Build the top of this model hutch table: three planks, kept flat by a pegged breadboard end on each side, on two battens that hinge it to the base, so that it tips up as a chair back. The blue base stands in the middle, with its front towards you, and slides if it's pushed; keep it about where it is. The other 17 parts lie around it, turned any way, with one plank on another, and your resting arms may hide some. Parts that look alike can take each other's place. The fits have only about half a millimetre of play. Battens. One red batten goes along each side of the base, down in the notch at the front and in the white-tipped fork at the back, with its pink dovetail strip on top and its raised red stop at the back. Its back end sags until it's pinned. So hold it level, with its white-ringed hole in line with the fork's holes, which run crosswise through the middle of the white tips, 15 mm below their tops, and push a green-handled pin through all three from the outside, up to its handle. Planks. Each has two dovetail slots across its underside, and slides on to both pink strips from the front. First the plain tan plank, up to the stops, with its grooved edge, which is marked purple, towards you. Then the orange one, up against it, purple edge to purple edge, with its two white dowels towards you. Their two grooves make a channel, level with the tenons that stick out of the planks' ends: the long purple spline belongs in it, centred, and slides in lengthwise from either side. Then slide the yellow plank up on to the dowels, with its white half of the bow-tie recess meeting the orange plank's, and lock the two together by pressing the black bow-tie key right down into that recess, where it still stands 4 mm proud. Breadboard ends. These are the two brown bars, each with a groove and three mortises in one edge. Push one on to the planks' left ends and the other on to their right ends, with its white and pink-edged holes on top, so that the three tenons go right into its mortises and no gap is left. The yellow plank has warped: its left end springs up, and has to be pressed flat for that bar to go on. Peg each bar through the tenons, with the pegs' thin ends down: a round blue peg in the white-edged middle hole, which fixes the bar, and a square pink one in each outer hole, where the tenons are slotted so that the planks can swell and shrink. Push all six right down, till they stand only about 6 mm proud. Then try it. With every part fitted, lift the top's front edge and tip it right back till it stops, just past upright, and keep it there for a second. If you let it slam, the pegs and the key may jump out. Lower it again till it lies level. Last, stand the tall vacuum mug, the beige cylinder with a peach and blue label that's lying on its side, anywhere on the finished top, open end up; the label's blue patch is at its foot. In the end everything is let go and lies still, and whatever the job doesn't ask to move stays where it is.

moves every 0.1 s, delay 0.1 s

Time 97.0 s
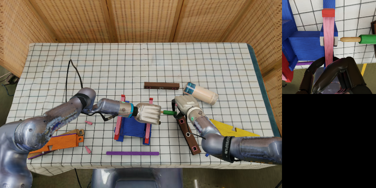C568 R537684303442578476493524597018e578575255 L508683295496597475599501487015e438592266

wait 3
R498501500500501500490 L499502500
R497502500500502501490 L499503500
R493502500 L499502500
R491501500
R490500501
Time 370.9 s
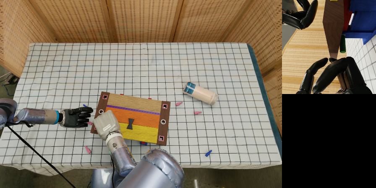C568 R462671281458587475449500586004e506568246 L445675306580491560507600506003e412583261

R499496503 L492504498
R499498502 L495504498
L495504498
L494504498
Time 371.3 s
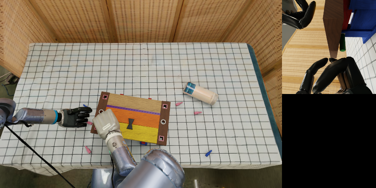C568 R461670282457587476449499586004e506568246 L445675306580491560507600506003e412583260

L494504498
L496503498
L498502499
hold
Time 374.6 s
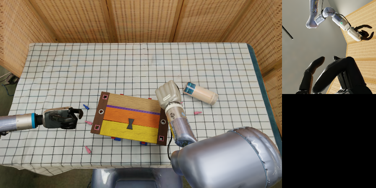C568 R528660309498600493465505594021e530556253 L441646288581442497552570550022e395595248

R536516506502503491500 L497486497512502495500
R521509504501502494500 L498491499507501497500
R520512501501502494500 L499493499508500498500
R526517503502503493500 L499491498510500497500
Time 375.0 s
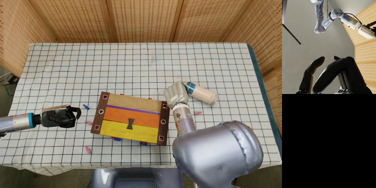C568 R538665311507600496469506595021e529562257 L440643286579440487555560557022e394596247

R533523502502504491500 L497489499512500497500
R521514502502502494500 L498492499508501498500
R518516500502502495500e504523508 L499493500507500498500
R523521500502503493500e504531508 L499493500511500498500
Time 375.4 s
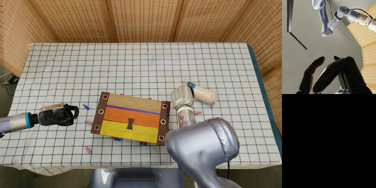C568 R547671312517599499473506596021e528572260 L439640286577440478557551565022e392596245

R527528497501504492500 L498492499512499498500
R516517499501502495500 L499495500507499498500
R517518499502502495500 L498495501507499499500
R520524499503502493500 L498495502511499500500
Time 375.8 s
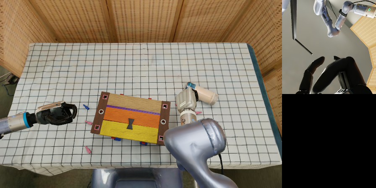C568 R556680313526597501477505597021e529585262 L438638285577444470557540572022e391597244

R524531495501503492500 L498494502513498499500
R515519498501502495500 L499495502508498499500
R514519499502502495500 L499497502507498500500
R518525498502502494500 L499498503511498501500
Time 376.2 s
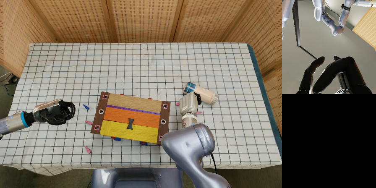C568 R563689312535594503481504598021e530598262 L438637286578449464555529578022e390596243

R522532494501503493500 L498498504512497501500
R513519497501502495500 L499498503507498500500
R507519497501501498500e512521496 L500499505509497501500
R508524499501500497500e517525494 L500502508516496503500
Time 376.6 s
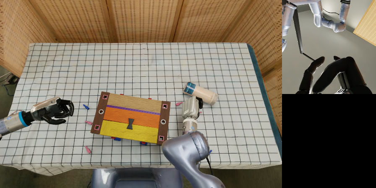C568 R569698311541591503484504599021e531609260 L437637287580455460553520583022e389596242

R505520496 L500504510517494505500
R500508498 L500506511517494506500
L500507512515494506500
L500510513515493507500
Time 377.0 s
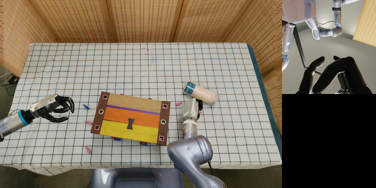C568 R571703310543590503484504599021e535614259 L437640290586474456546503589022e388595241

Re508500502 L501513513514492509500
Re510499502 L500514513513492509500
L500516514512493510500
L500519514511493512500
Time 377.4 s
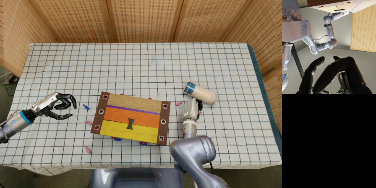C568 R570704310543590503484504599021e537614259 L437648296593499463537488592022e387593239

L500520514510492513500
L499522513510492513500
L500524512508493513500
Re510499501 L501526510507494514500
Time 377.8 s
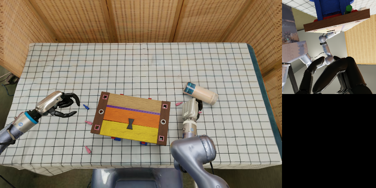C568 R570703310543590503484504599021e538614259 L436658301594525475530481593022e386593238

Re510499501 L500528508506494515500
L499529507505494515500
L499531505503495516500
L500532502502496516500
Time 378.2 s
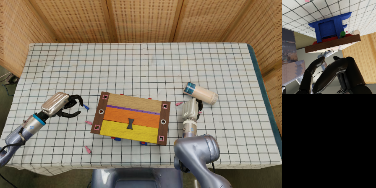C568 R570704310543590503484504599021e539614260 L435669304587547484529480594022e386593238

L500532499501497516500
L501533497500497516500
L501533494499498517500
Re508500501 L502533492499499516500
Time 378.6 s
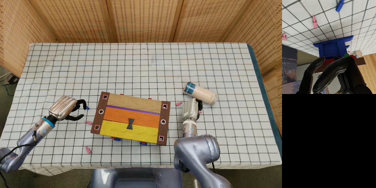C568 R570704310543590503484504599021e540614260 L434684304571569488530485594022e386595238

Re509500501 L504519494499499508500
L505516493498500506500
L501518494499501510500
L504518492498501509500
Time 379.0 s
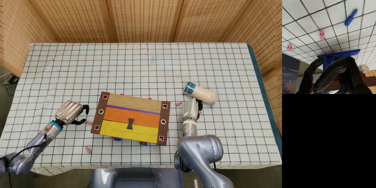C568 R570704310543590503484504599022e542614260 L433694301556582487532493594022e387598239

L505513494498501506500
L504511496498501503500
L503510497499500502500e501507498
L501509498500500502500e500507497
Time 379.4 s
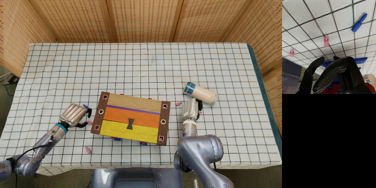C568 R570704310543590503484504599022e542614260 L434699299550585485534497594022e388600240

Re507500500 L502507499500500501500
Re508500500 L501506499500501502500
L501506498499500502500
L501507498499500502500
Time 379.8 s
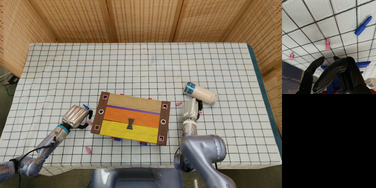C568 R570704310543590503484504599022e543614260 L434702298547587484534498594022e389602239

L503504499
L502502500
hold
hold
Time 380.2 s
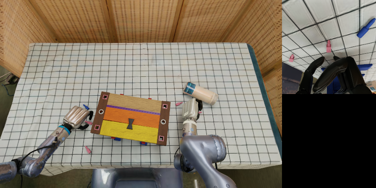C568 R570704310543590503484504599022e544614260 L434704297546587484534499594022e389603239

hold
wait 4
L500506500500499500500
L499511499500498500500
L499512499500497500500
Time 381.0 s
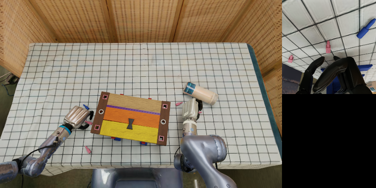C568 R570704310543590503484504599022e544614260 L434705298546587484534499594022e390604239

L498510499500497500500
L499505500
L499504500
L499505500
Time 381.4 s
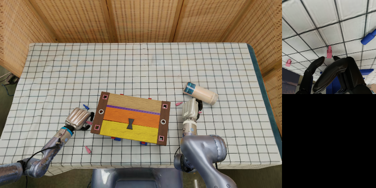C568 R570704310543590503484504599022e544614260 L434708297547587485532499595022e391608239

L500506500
L500506500
L499506500
L499504499
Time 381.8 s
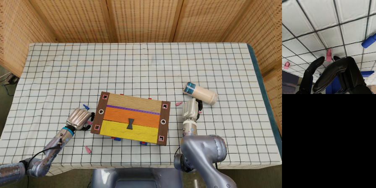C568 R570704310543590503484504599022e544614260 L434711297547587485531499595022e392610239

hold
hold
hold
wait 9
L499501499499500500475
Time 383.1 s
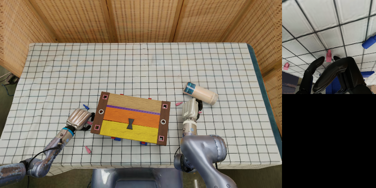C568 R570704310543590503484504599022e544614260 L434711297547587486531499595022e392610238

L499501499499500500475
L499500500500500500495
L499500500500500501495
L499500500500500500495
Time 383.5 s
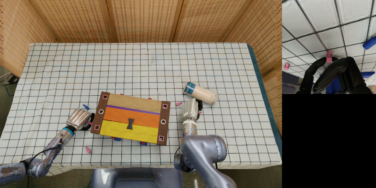C568 R570704310543590503484504599022e544614260 L434711297547587485531499595011e392610238

hold
hold
hold
hold
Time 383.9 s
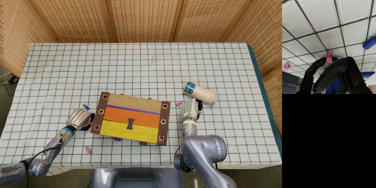C568 R570704310543590503484504599022e544614260 L434711297547587485531499595011e391609238

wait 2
L500491501
L500482502
L491478502501501500495
L482479500501503500495
L475493498500503501495
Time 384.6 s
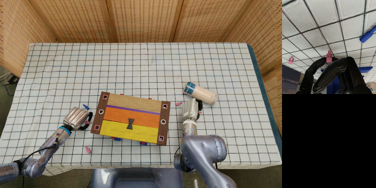C568 R570704310543590503484504599022e544614260 L431704297548586484533499594011e389605238

L476504498500503501495
L481508498
L486507500501502501495
L491504500
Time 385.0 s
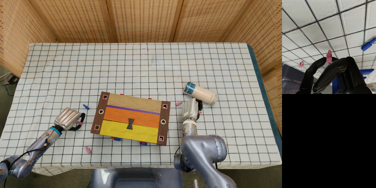C568 R570704310543590503484504599022e544614260 L423706296547587482535500594011e387603237

L496505500
L500507501
L502508500
L501507500
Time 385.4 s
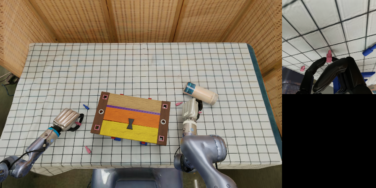C568 R570704310543590503484504599022e544614260 L421709296546587482536500593011e388606237

L502507500
L502507501
L502504500
hold
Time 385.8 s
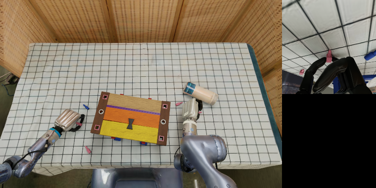C568 R570704310543590503484504599022e544614260 L421711296546587482536500593011e389608236

hold
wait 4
L500500501500501500522
L500500501500501500522
L500500501500501500511
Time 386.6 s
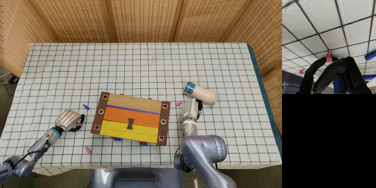C568 R570704310543590503484504599022e544614260 L421711296546587482536500593018e389608236

L501500500500500500505
hold
hold
hold
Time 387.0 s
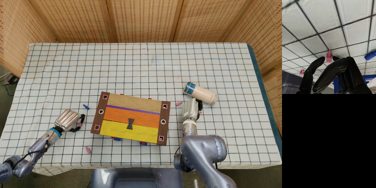C568 R570704310543590503484504599022e544614260 L421711296546587483537499593019e389608237

hold
L501492501
L501485502
L500480503
L499481503
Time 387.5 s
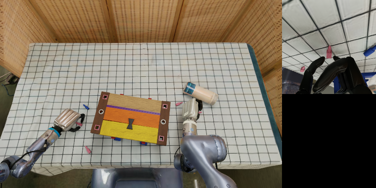C568 R570704310543590503484504599022e544614260 L422708295546587482537500593021e388605237

L499488502
L499495502
hold
hold
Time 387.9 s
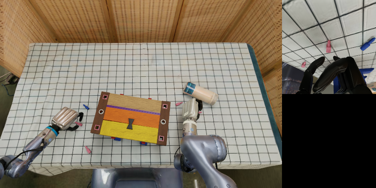C568 R570704310543590503484504599022e544614260 L422704296546587482537500593021e387601237

hold
L500493501502500504500
L500487501503500508500
L502489500504499511500
L501495499505499515500
L504498498505499515500
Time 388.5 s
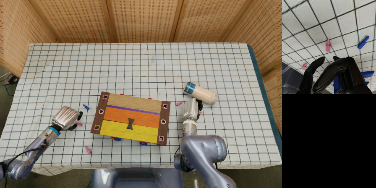C568 R570704310543590503484504599022e544614260 L421701296530594487538500593021e386598237

L505498499505499515500
L506498499506499516500
L506499499506499516500
L505501497505499515500
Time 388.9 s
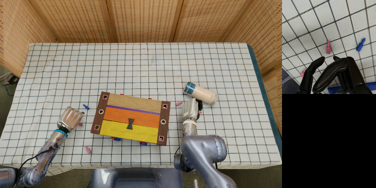C568 R570704310543590503484504599022e544614260 L421700296501600497537503593021e390603240

L504500498506499516500
L503501498506499517500
L503502498506499517500
L503505498504499510500
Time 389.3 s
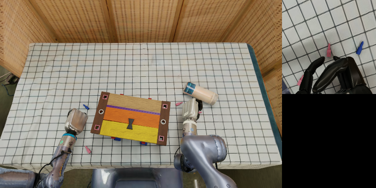C568 R570704310543590503484504599022e544614260 L421700296475597505536504593021e396611242

L502508499502499505500
L499508499501500504500
L500508499501500504500
L499507499501500504500
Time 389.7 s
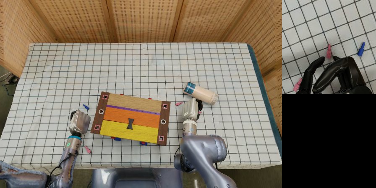C568 R570704310543590503484504599022e544614260 L421702296470595507535504594021e400616243

L500504499
hold
hold
hold
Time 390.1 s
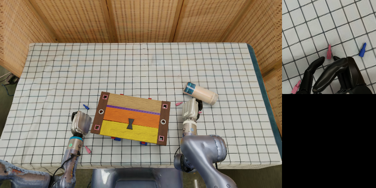C568 R570704310543590503484504599022e544615260 L421703296467594508535505594021e402619242

R500506500 L500506500
R500511500 L500511500
R500513498 L502513499
R500510499 L501511499
R500506499 L501506499
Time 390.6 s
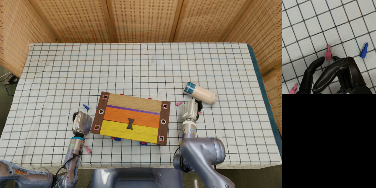C568 R571707310543590503484504599022e544617258 L422707296467594508535504594021e403621242

R500505499 L500506499
R500507500e508505497 L500507499
R499508500e509506497 L500508498
R499507499 L500507498
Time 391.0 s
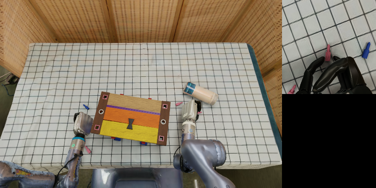C568 R571709310543590503484504599022e546619257 L422710296467594508535504594021e404623241

R498506499 L500506499
R498505499 L500504499
R499503499 L500502499
hold
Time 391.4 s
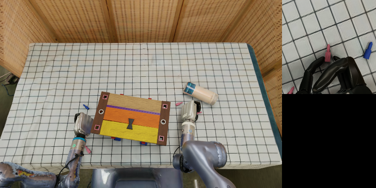C568 R571710310543590503484504599022e546621257 L422711296467594508535504594021e405624241

hold
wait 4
R500500500500500500475 L500501499500500500476
R500500500500500500475 L500501499500500500476
R500500500500500500494 L500500500500500500495
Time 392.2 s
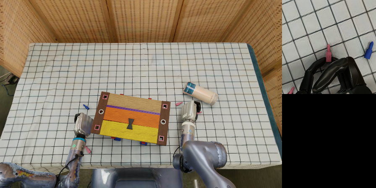C568 R571711310543590503484504599010e546620257 L422711296467594508535504594011e405624241

R500500500500500500494 L500500500500500500495
R500500500500500500494 L500500500500500500495
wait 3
R500488501 L499488501
R500477501500501501494 L499477502
R493463503501502508494 L499467509499499492495
R486458501501503514494 L500466512497498485495
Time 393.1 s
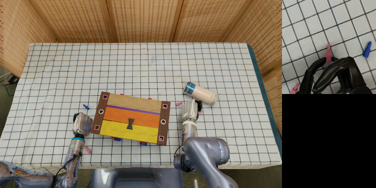C568 R570705310541591502485504599011e547614260 L422707295470595506535505594011e402619242

R480457501501502517494 L498467514497498484495
R478461500500502518494 L499471514496499483495
R479465500500502518494 L500474514496499483495
R479467500500503519494e524459499 L499475515496499483495
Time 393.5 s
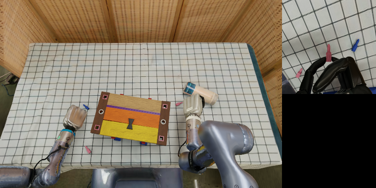C568 R563689310518598502488500599011e552595264 L423696299495600499533503594011e393603243

R479470499500503519494e526463495 L501477514496499483495
R479471499500503520494 L501477514496499484495
R480474498500503519494 L505477514496499484495
R480475499500503518494 L506477514497499485495
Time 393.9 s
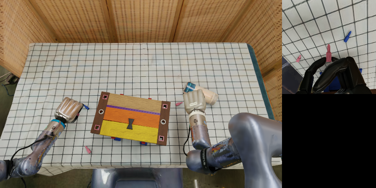C568 R554676310487599501493498600011e562579262 L425686304526596491531501595011e386589239

R480478499500503519494 L509478513497499484495
R480479500500502519494 L511479513496499484495
R481483499500503519494 L513479513496499484495
R481485498500503519494 L515479513496499484495
